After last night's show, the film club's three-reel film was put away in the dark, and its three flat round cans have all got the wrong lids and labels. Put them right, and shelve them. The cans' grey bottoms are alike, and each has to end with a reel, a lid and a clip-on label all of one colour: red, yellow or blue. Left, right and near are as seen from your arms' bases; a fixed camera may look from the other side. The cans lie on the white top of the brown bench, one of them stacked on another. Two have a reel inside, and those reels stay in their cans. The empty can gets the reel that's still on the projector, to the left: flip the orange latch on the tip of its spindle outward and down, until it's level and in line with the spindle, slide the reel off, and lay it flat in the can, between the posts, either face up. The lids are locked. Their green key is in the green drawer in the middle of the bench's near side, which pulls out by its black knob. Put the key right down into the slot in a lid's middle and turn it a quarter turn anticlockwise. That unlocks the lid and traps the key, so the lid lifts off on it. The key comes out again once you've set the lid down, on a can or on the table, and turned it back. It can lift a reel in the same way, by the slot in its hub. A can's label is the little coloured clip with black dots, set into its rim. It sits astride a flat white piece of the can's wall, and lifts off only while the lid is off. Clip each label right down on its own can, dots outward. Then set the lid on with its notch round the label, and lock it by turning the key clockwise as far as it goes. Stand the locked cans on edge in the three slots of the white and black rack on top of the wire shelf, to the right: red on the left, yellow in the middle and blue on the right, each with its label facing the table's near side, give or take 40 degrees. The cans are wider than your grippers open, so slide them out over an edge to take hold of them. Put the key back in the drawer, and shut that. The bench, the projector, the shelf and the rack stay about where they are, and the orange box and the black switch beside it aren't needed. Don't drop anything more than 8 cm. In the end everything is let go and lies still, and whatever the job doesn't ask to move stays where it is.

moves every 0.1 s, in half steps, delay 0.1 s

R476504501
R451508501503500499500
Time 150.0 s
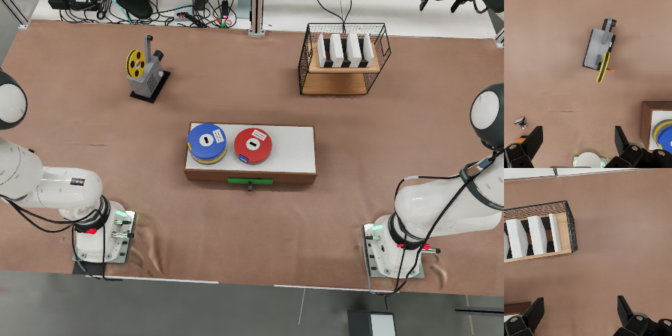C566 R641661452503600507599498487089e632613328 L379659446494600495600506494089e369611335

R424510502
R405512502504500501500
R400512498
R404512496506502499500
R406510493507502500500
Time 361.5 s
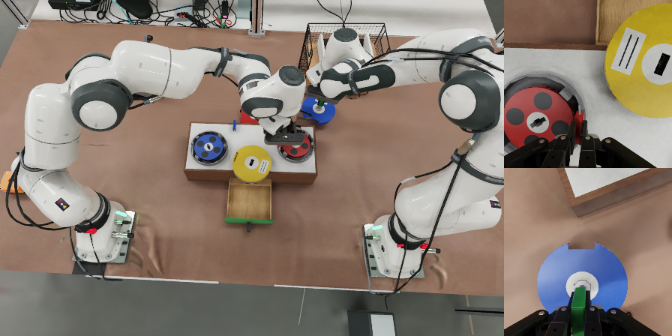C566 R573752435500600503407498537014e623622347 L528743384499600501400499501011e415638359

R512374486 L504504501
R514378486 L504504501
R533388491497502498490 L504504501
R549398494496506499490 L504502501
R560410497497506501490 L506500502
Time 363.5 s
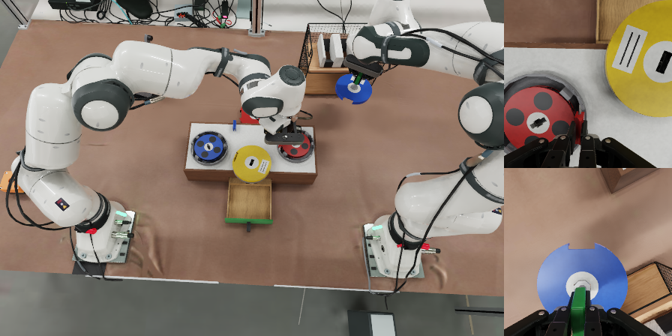C566 R603728441501600501412501547014e627615334 L528744384499600500400499502011e415639360

R503466485
R498466484
R497466483
R497470486
R499478490
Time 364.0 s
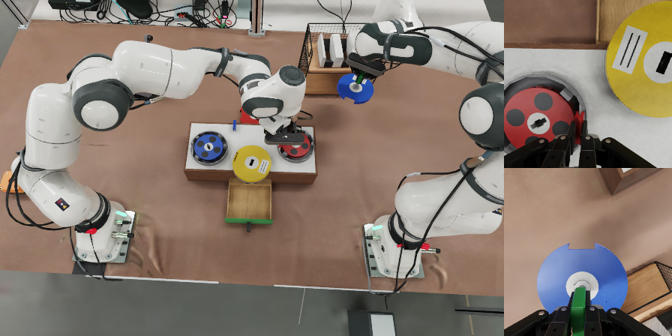C566 R603725440500600500412500548014e627615333 L529744384499600500400499502011e415639360

R499490494
hold
R499510497
R500510500
R498510499
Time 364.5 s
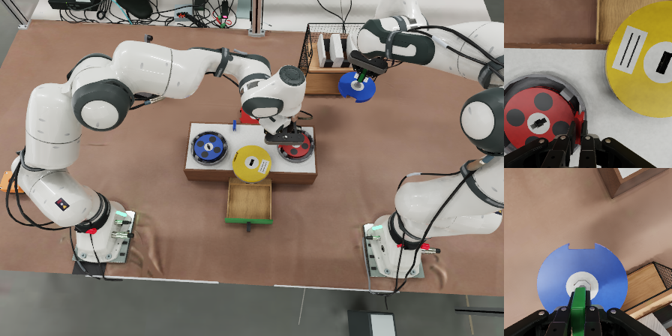C566 R604722439500600500412500548014e626614330 L529744384499600500400499502011e415639360

R496506502
R495506504
R497504505
R498504506
R498504506
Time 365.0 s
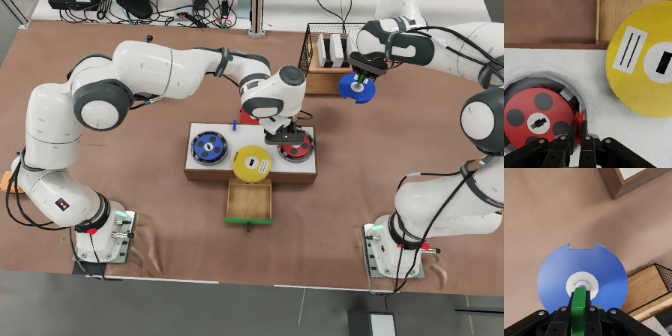C566 R604723439500600499412500547014e626614330 L529744384499600500400499502011e415639360

R498504506
R498504506
R498502506
R499502504
hold
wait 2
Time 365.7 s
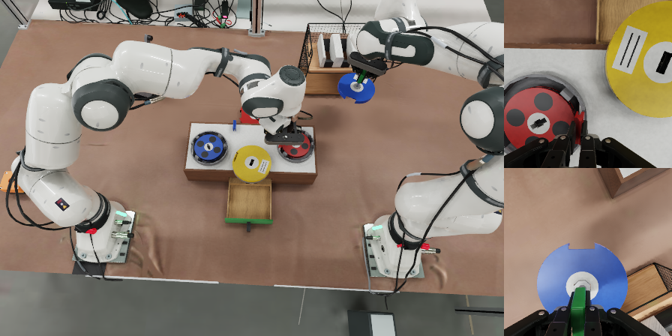C566 R604724439500600500412500547014e626614331 L528744384499600500400499502011e415639360

hold
L500508500
L502514501
L502514501
L502520501
L503522502
L503522502
L503522502
L502522501
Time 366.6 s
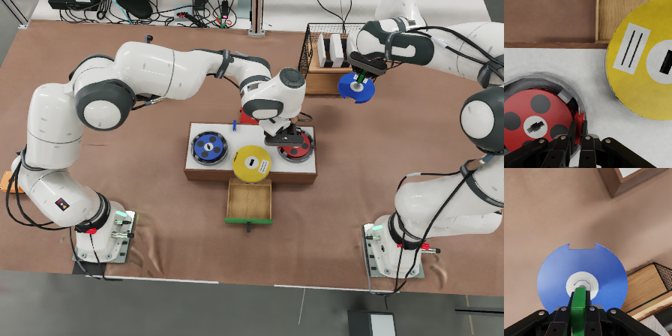C566 R603723439500600500412500547014e626614331 L528746384499600500400499503011e416640361

L502516501
L502512501
L502512501
L502512501
L502512501
L502512501
L502512501
L502512501
L500508500
L498502499
L498502499501500498515
L498502499501500498515
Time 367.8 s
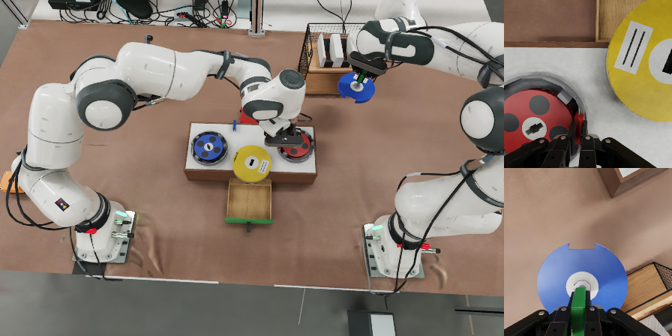C566 R603723440500600500412500547014e626614331 L529747384499600500400499503011e416640361

L498502499501500498515
L496502499500500500506
L496502499
L496502499
L496502499
L496502499
L496502499
L496502499
L496502499
L496480499
L496458499
L488422504
L479388506
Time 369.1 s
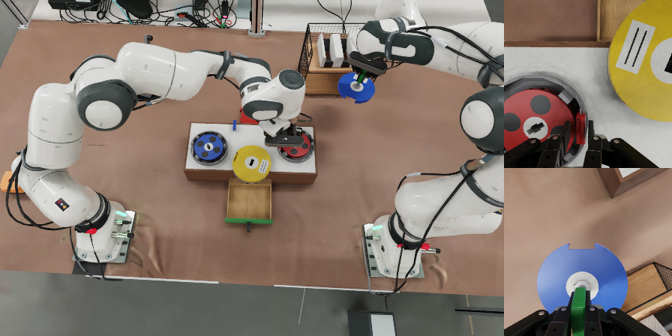C566 R603723439500600500412500547014e626614331 L529747384500600501400500503026e416639361

L453396517
L428418525
L411450525494502501500
L398474523493502503500
L396482522493504500500
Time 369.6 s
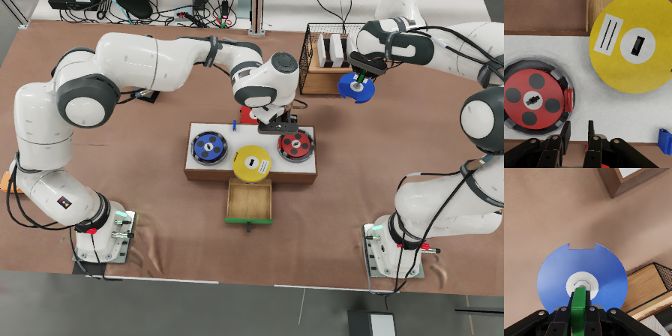C566 R603723439500600500412500547014e626614331 L521735391499600503400499502026e409633359

L406482519494504498500
L406478519495504497500
L406476519495502497500
L410474517
L410476520
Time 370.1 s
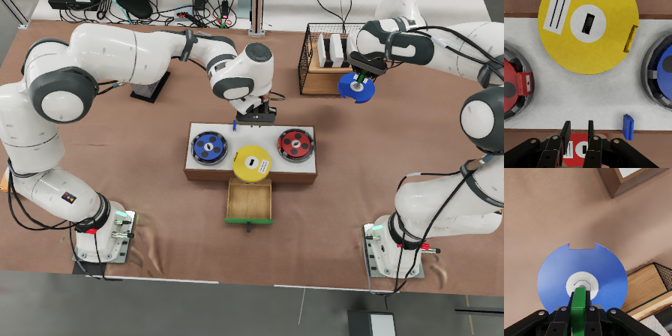C566 R603723439500600500412500547014e626614331 L504736399498600502400498503026e399626357

L412478521
L417480520
L442480507
L460492500
L474504492498504496500
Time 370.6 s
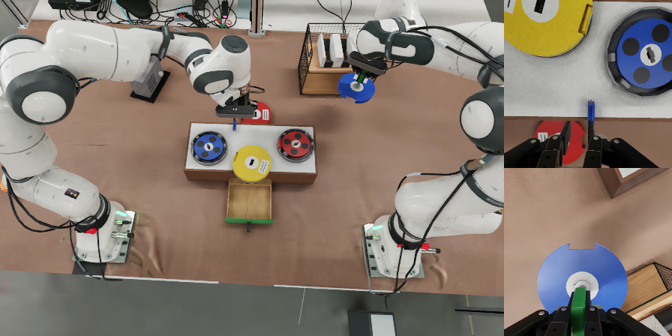C566 R603723439500600500412500547014e626614331 L489737405498600501400498502026e392621353

L481510492498504496500
L486506493498504496500
L492502497
L498500499
L500500500
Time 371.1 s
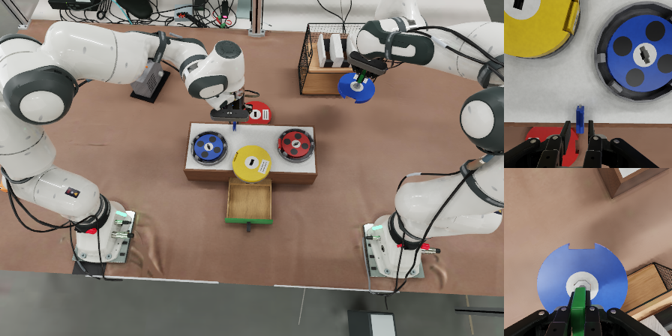C566 R603723439500600500412500547014e626614331 L486742404498600501400498503026e391620353

L503502499
L503504502
L505506503
L507506504
L509502504
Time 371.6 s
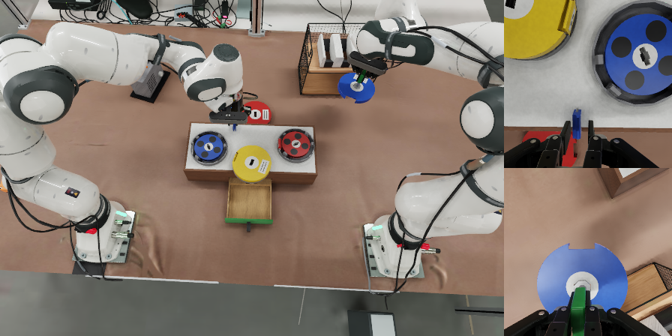C566 R603723439500600500412500547014e626614331 L485744404499600501400499503026e390620353

L511498505
L513496506
L513494506
L511494505
L511496505
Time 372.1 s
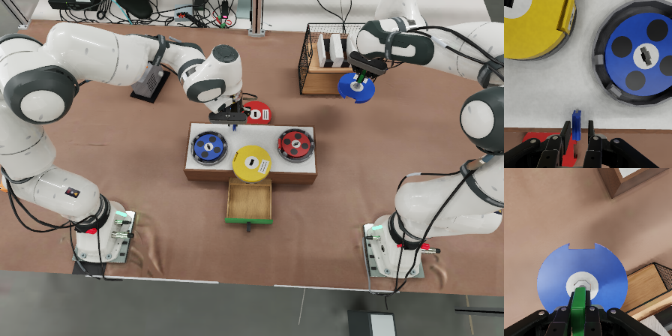C566 R603723439500600500412500547014e626614331 L485744404499600501400499503026e391620353

L509496504
L508496503
L504498501
hold
hold
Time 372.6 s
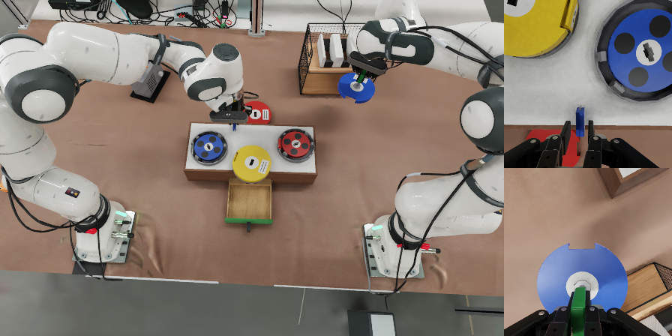C566 R603723439500600500412500547014e626614331 L486744405500600501400500504026e391621354

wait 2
L498506499
L497512501
L499516502499502502500
L499520502
L501520503
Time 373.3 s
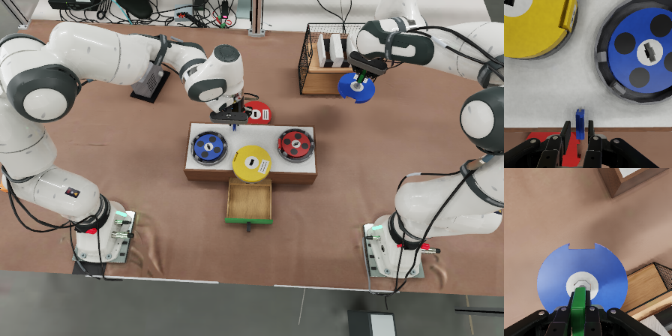C566 R604723439500600500412500547014e626614331 L486745404500600501400499505026e391621355

L501518503
L502512504
L502506504
L503502507
L501500506
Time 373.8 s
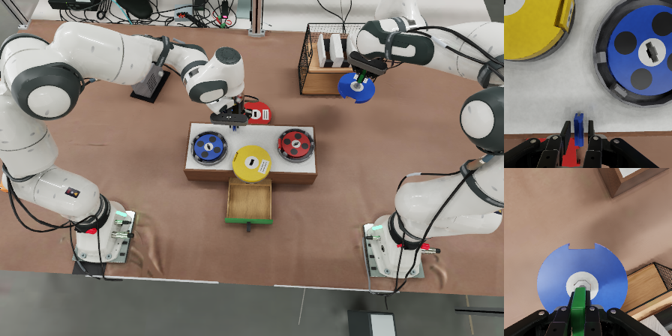C566 R604723439500600500412500547014e626614331 L486748404499600499400499506026e392622357

L501500506
L501502506
L501502506
hold
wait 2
L499502497
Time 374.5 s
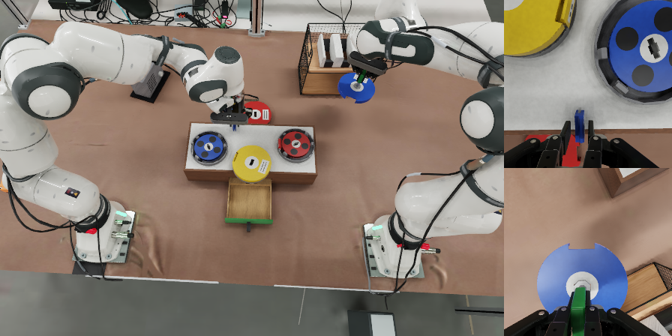C566 R604723439500600500412500547014e626614331 L486748405500600500400500506026e392622357

hold
hold
hold
hold
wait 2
L498500499500500500474
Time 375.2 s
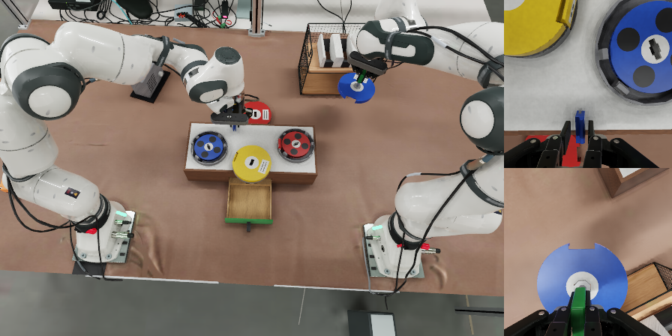C566 R604723439500600500412500547014e626614331 L486748405500600500400500505026e392623357

L498500499500500500474
L498498499500500500475
L498498499500500500489
L498498499500500500490
L498498499500500500489
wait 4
L498478499
L498456499
L498424499
